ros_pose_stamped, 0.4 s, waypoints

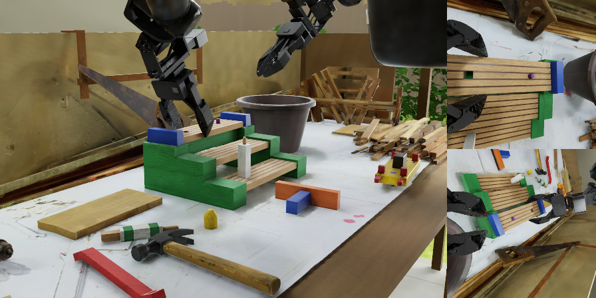R 455 -200 235, 27 68 -68, 93 -37 -1, 23. L 491 51 111, 0 -47 -88, -100 0 0, 70. Camera -233 945 351, 56 -79 -23, -81 -58 0
right_pose: {position: {x: 0.4553, y: -0.2002, z: 0.2354}, orientation: {x: -0.761, y: -0.512, z: -0.327, w: 0.227}}
right_gripper: {position: 0.0231}
left_pose: {position: {x: 0.4907, y: 0.0508, z: 0.1109}, orientation: {x: 0.686, y: -0.686, z: 0.174, w: 0.171}}
left_gripper: {position: 0.0702}

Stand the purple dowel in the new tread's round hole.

right_pose: {position: {x: 0.4573, y: -0.2087, z: 0.2371}, orientation: {x: -0.751, y: -0.538, z: -0.309, w: 0.226}}
right_gripper: {position: 0.0243}
left_pose: {position: {x: 0.4906, y: 0.0507, z: 0.1109}, orientation: {x: 0.686, y: -0.686, z: 0.174, w: 0.171}}
left_gripper: {position: 0.0553}
